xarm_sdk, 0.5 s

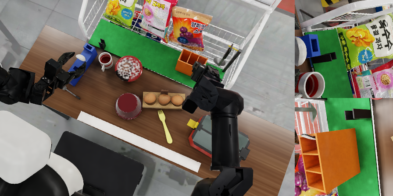R 617 -329 200, 58 14 -81, 2 98 19, 13. L 476 157 129, 87 -10 -49, -19 -97 -14, 57. Camera 175 -279 1249, 22 9 -97, 39 -92 0
right.set_servo_cartesian([617.5, -328.6, 200.1, 167.0, 34.2, 171.3])
right.set_gripper_position(119)
left.set_servo_cartesian([476.2, 156.6, 129.5, -164.1, -59.4, -25.2])
left.set_gripper_position(530)

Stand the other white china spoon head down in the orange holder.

right.set_servo_cartesian([617.3, -328.7, 200.1, 166.9, 34.2, 171.3])
right.set_gripper_position(122)
left.set_servo_cartesian([479.8, 153.7, 126.4, -163.8, -58.9, -25.8])
left.set_gripper_position(274)
